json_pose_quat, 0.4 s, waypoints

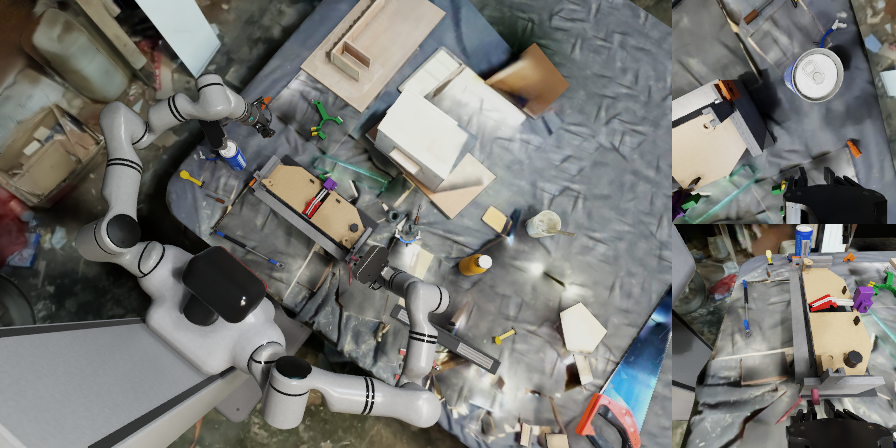R 306 -188 95, -1 50 -87, 100 1 0, 19. L 440 252 128, 27 -7 -96, 41 91 5, 31. Camera 179 -200 1321, 14 11 -98, 63 -78 0
{"right": {"position": [0.306, -0.188, 0.095], "rotation": [0.184, -0.679, -0.688, -0.179], "gripper": 0.019}, "left": {"position": [0.440, 0.252, 0.128], "rotation": [0.140, 0.209, 0.968, -0.006], "gripper": 0.031}}

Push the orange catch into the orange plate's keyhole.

{"right": {"position": [0.305, -0.188, 0.095]}, "left": {"position": [0.465, 0.294, 0.110], "rotation": [0.163, 0.104, 0.981, -0.003]}}
